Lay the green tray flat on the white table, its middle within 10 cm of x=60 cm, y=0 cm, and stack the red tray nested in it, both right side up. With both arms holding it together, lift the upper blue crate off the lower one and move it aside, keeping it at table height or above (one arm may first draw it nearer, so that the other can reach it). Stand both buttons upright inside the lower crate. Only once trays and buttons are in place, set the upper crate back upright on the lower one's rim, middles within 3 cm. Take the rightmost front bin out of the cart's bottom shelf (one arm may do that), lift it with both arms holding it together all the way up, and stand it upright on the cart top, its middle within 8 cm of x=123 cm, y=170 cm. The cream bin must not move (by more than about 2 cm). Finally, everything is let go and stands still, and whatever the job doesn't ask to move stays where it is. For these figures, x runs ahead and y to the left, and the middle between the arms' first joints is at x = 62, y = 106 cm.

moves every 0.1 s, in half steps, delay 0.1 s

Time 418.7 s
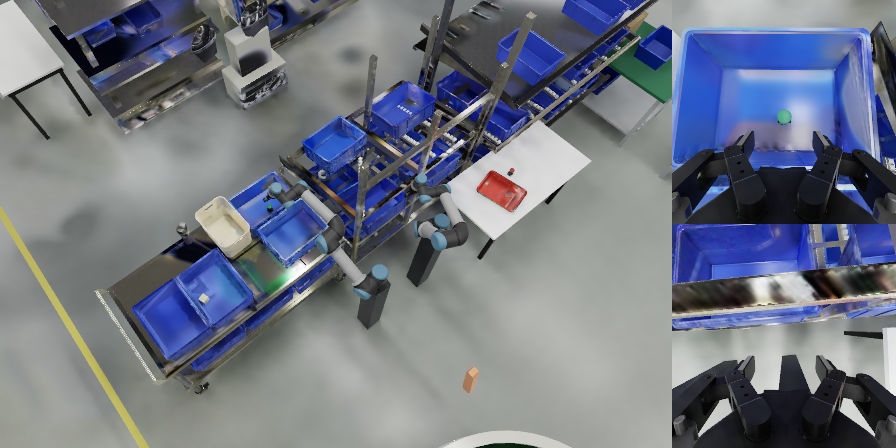C563 R657999707502600508589495545072 L391999691476593528577500564068

R739544495455576442500
R710526470456564450500
R676510456459554457500
R640502453465542466500
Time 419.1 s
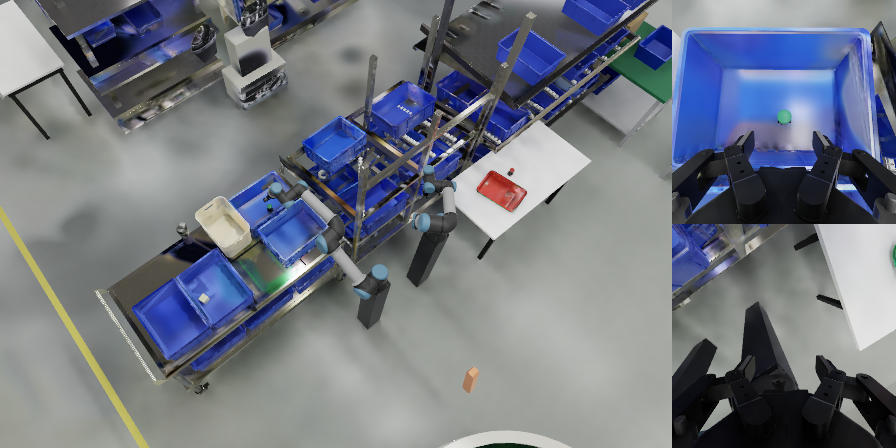C563 R697999703531591473595471508072 L391999691476593528577500564068

R599496459473530476500
R560496473483518486500
R525496488493506495500
R507498497
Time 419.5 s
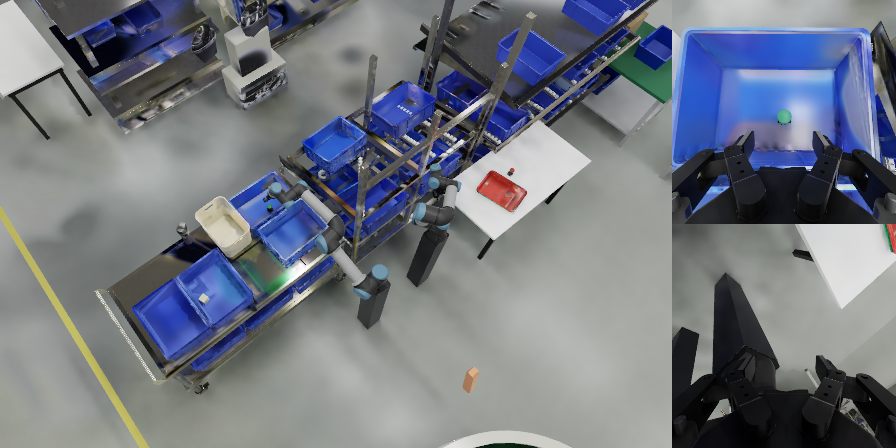C563 R711999697536583457592460500072 L391999691476593528577500564068

hold
hold
hold
R502500508500502500500
R509500528504504501500
